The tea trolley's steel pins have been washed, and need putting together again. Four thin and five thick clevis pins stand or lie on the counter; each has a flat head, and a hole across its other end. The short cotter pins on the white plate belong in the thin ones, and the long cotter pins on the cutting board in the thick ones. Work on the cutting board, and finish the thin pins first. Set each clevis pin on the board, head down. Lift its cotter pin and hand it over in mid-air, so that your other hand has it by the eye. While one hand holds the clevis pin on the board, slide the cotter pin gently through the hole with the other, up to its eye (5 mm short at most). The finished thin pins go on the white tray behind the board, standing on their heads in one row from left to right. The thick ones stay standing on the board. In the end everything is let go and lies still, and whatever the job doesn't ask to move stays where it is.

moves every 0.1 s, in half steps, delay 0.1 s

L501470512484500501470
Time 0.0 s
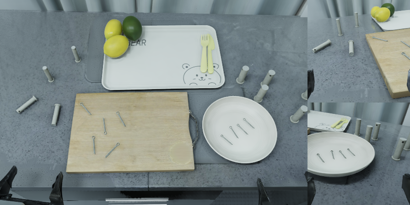C560 R575661293493520598598485509100 L435661299510518598599507488099

L503442522468498502470
L507410542458498501484
L512388557460498499500
L517402571462500499500
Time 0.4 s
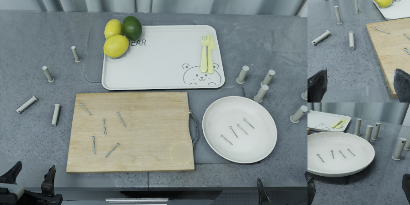C560 R575661293493520598598485509100 L435657302508539592599507488070

L519418577464500498500
L516436567474500498500
L509460570478500497460
L503482576480498495460
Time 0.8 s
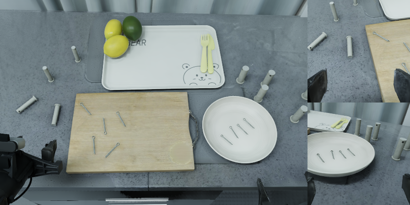C560 R575661293493520598598485509100 L437649313508558581599503488063

L501492580482498495474
L495502578484496493494
L489512575485496489500
L488504561491496491500
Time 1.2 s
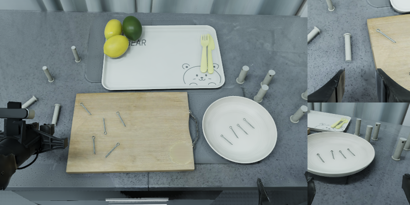C560 R575661293493520598598485509100 L437655324508572569599499489031

L488500555497496490500
L487494551499496490500
L491486543503496492500
L493480539505498492500
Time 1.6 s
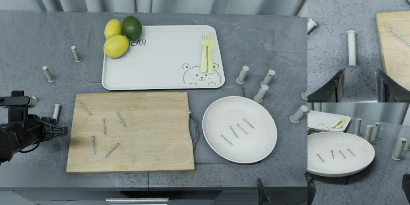C560 R575661293493520598598485509100 L434663331510578561599494492031

L494478534506498494500
L494476532508498493500
L496472528508498493500
L498470526510498495500
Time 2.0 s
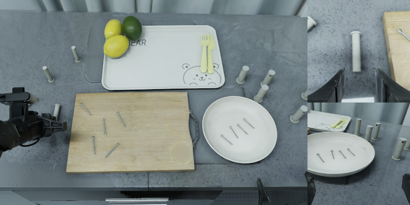C560 R575661293493520598598485509100 L433667334511580559599491494031

L500468524510498495500
L501464522510498495500
L501466520510498495500
L501466522510500495500
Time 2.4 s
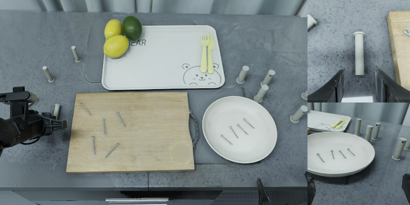C560 R575661293493520598598485509100 L432669336511581558599490495031

L501464520510500495500
L503460518512500497500
L505456516512500497500
L505456516512500497500
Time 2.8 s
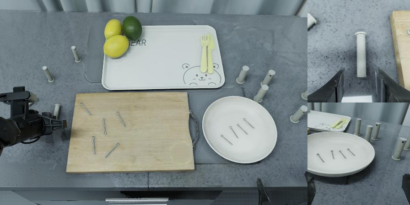C560 R575661293493520598598485509100 L431670336511581558599490496031

L507456514510500497500
L507456514510500497500
L507462510510500497500
L506474504506502498500
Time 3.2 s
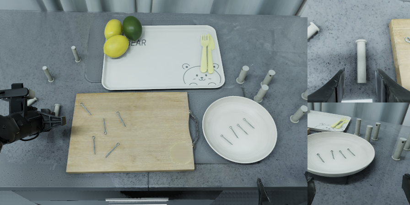C560 R575661293493520598598485509100 L431667338511579560599490495031

L504486500
L504494500
hold
hold
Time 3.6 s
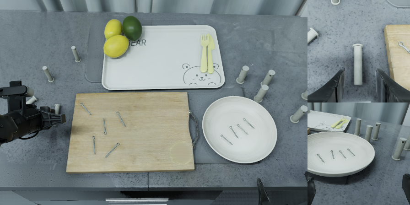C560 R575661293493520598598485509100 L432665338512578561599489495031

hold
L500516504
L501530508500498500500
L501534508
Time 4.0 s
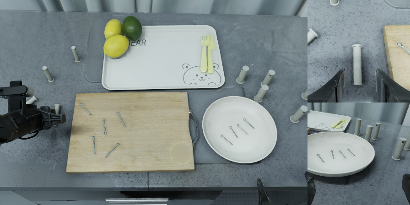C560 R575661293493520598598485509100 L432665339513578562599489494031

L499540508
L501538508
L503536508
L502534506
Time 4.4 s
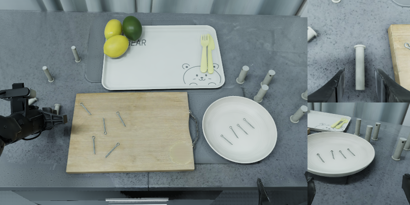C560 R575661293493520598598486509100 L432670340512577562599488496031

L500532504
L500530502
L500530502
L500530502
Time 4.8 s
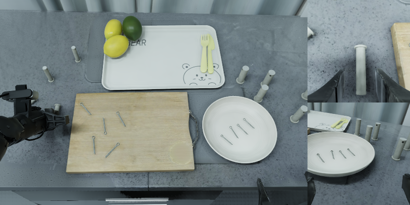C560 R575661293493520598598486509100 L432672341512577563599488496031

L500526500
L502520498
L502516496
L502514494
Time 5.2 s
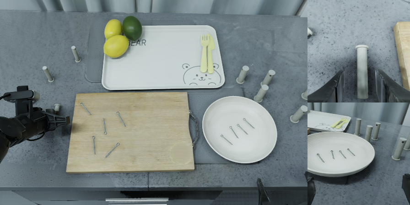C560 R575661293493520598598486509100 L432674342512577563599488496031

L502514494
L502514494
L502512496
L502508498
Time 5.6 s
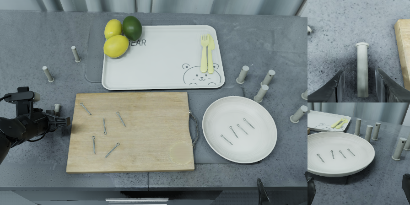C560 R575661293493520598598486509100 L432675341512577562599488496031

hold
hold
hold
hold
L500500500500498500469
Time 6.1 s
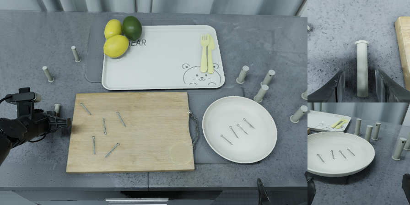C560 R575661293493520598598486509100 L432676341512578562599489496031

L500500500500498500469
L500500500500498500484
L500504496
L502504496
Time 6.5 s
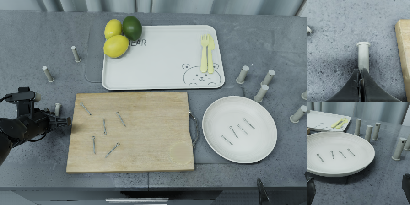C560 R575661293493520598598486509100 L432675342511577563599489497000

L502504496
L512470503498508500500
L521434511498514500500
L537418514499528508500
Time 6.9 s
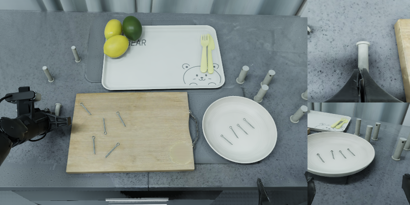C560 R575661293493520598598486509100 L433674342512578561599489495000

L545410517501536516500
L547428511501540522500
L544442505500540524500
L540456501500540528500
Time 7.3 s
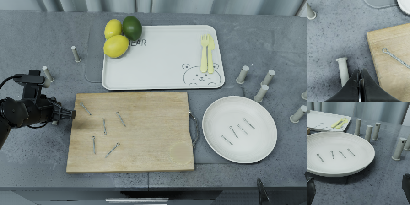C560 R575661293493520598598486509100 L440664344517581556597497475000

L538464501500540528500
L536472502502540530500
L534476504502540532500
L532478504502542532500
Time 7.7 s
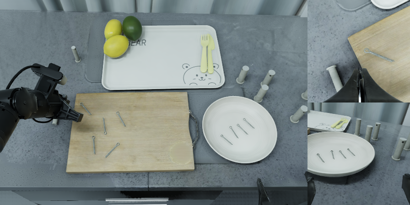C560 R575661293493520598598486509100 L446660343516585550588510454000

L530480504502542532500
L530482502502542532500
L530482502504540532500
L528482502504540534500
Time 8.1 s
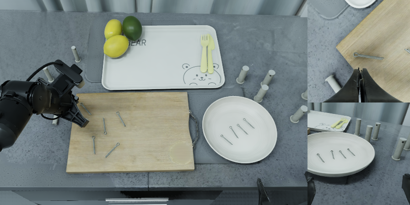C560 R575661293493520598598486509100 L452659342512589545570525433000

L528482502506540534500
L528484504506540534500
L528484504506540534500
L528484504506540534500
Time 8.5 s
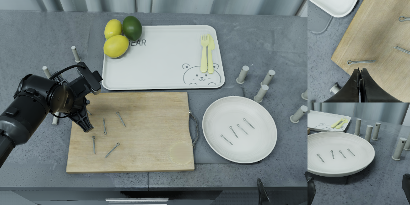C560 R575661293493520598598486509100 L457659342507590543551534421000

L526482504506540534500
L526482504506540536500
L526482504506540536500
L526482504508540536500
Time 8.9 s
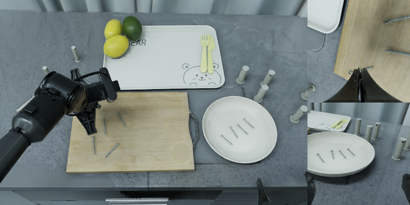C560 R575661293493520598598486509100 L462659342501590543525542413000

L526480502508540536500
L526478502510540535500
L526478504510540535500
L528478504510538535500
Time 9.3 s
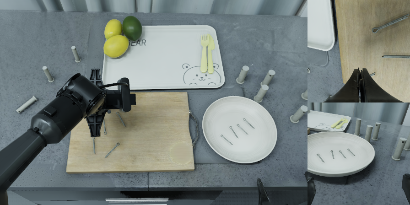C560 R575661293493520598598486509100 L469659342495589545497545411000

L528478504510538537500
L528476504512538537500
L528474502512538537500
L530474502514538537500
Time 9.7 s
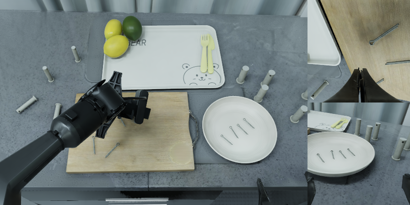C560 R575661293493520598598486509100 L476659341490586549469545416000

L530472502515538539500
L530472502515538539500
L532470502517538539500
L532470500517536539500
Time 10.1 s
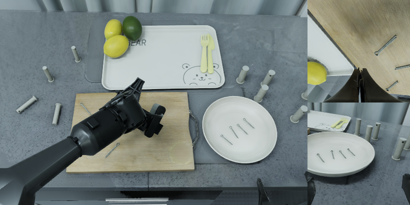C560 R575661293493520598598486509100 L484658340488582555444540428000

L534468498519536539500
L534466498519536539500
L534466496521536539500
L536466496521534539500
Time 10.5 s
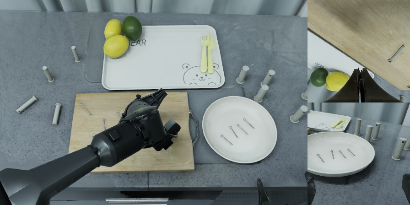C560 R575661293493520598598486509100 L493659338488577563423532445000

L536466494523534539500
L538466492525534538500
L537466490527534538500
L533468490527532538500
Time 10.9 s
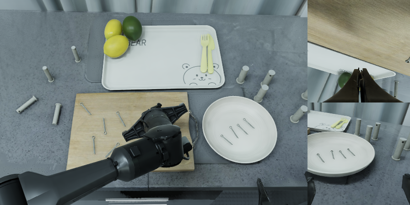C560 R575661293493520598598486509100 L503659335490571570408520466000

L527472490524528536500
L510472497522516527500
L498476500520512523500
L492478501519508521500
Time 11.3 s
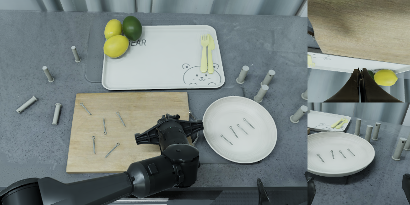C560 R575661293493520598598486509100 L510661331493565576402509483000

L492476503519506519500
L488478507517504515500
L483478511517500511500
L479478513514496507500
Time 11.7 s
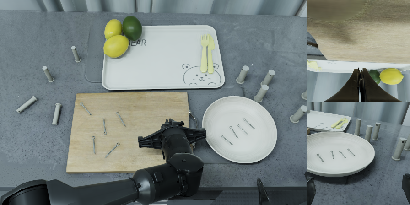C560 R575661293493520598598486509100 L512664329493563577401503489000

L483474513514496505500
L483474513514496505500
L485476513514498505500
L483474513514498505500
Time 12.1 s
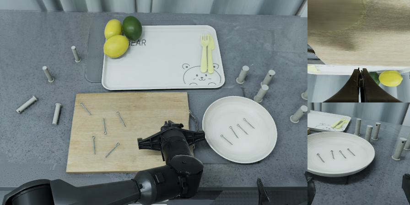C560 R575661293493520598598486509100 L511666329492563577401502488000

L485468513514498505500
L485464513516496503500
L483462513516496503500
L483460513514496505500
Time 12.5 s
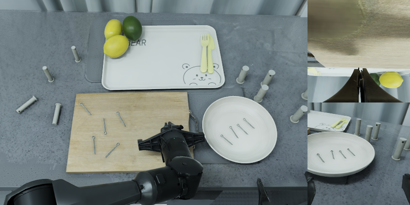C560 R575661293493520598598486509100 L512667329492563577401502489000

L483460515514498505500
L483464513512496505500
L487470509510498503500
L490480505506498502500
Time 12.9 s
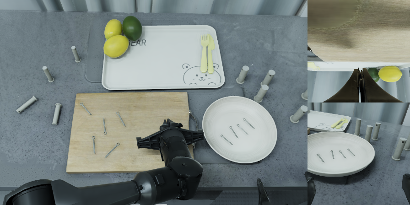C560 R575661293493520598598486509100 L511665331491559580401501488000

L496488502
hold
hold
hold
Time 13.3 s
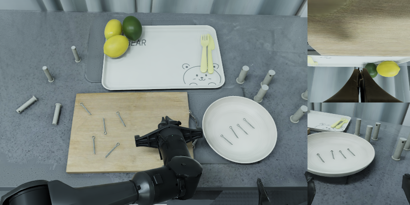C560 R575661293493520598598486509100 L510663331490557581401501488000

hold
L489480511493492488500
L479458521489484479500
L462462527482476469500
L448478529480470467500
L441500524478468465530
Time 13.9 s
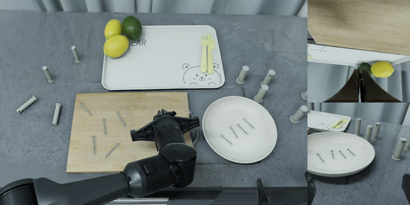C560 R575661293493520598598486509100 L506657334490563577403510479000

L445510522480468463530
L451514517481468461520
L455518515481468459500
L459522513483468459500
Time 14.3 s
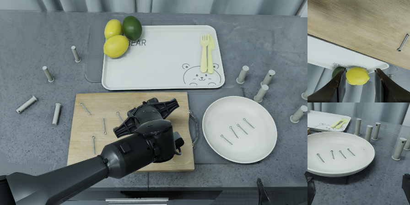C560 R575661293493520598598486509100 L495657337486572568412522459029

L463522510483468457500
L467522510485466457500
L470522508487466457500
L472522508489466457500
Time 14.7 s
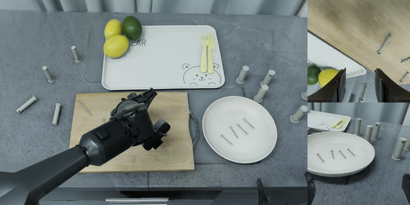C560 R575661293493520598598486509100 L485659338486580559427532440029

L472520508489464455500
L476518508491464454500
L478518507491464454500
L482518507493462454500
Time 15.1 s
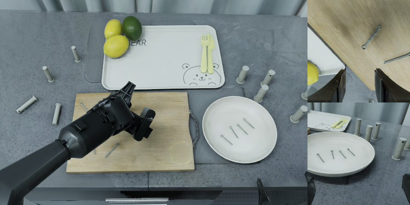C560 R575661293493520598598486509100 L476660339488585552447539424029

L484516507495462454500
L484514507495460452500
L487514509497460452500
L489512511497460452500
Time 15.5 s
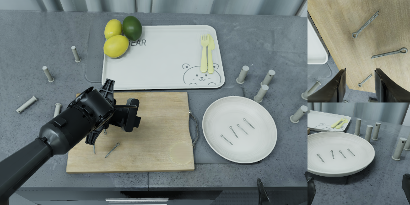C560 R575661293493520598598486509100 L469662338492588546472542414029

L491512513499460452500
L491510513501458452500
L493508514501458454500
L493506516503456454500
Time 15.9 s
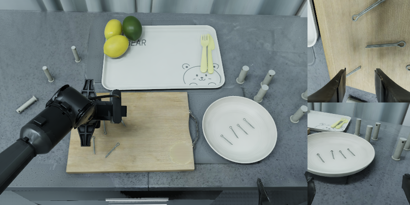C560 R575661293493520598598486509100 L462663337497591542499542409029

L493504518503456454500
L493502518505456452500
L493502520507454451500
L491500523507454453500
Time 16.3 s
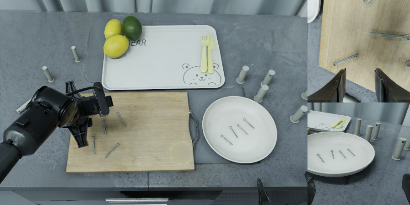C560 R575661293493520598598486509100 L457664336502591541526539412029

L492500525509452453500
L490498525509452453500
L490496527511452453500
L488496527511452455500
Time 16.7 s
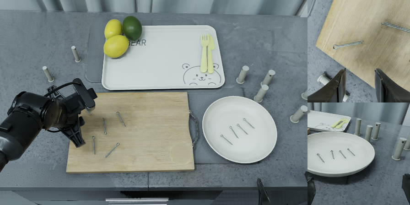C560 R575661293493520598598486509100 L451665335507591542551533421029

L488494529513450455500
L484494531513448455500
L482492533513448455500
L480490533515448457500
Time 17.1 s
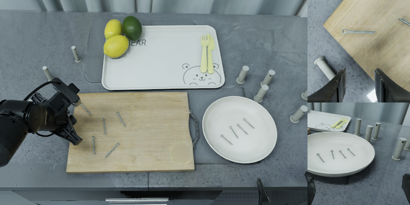C560 R575661293493520598598486509100 L446665335510589544573523435029

L478490534515446457500
L476490534517446459500
L472490534517446459500
L470490536517446461500
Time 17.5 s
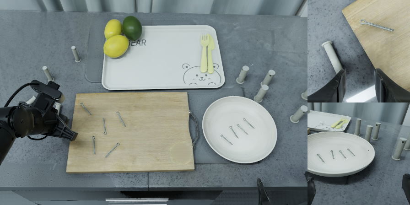C560 R575661293493520598598486509100 L441665334512587548588512455029

L472490536518450463500
L478490536518456467500
L480490535516462471500
L480490537516464475500
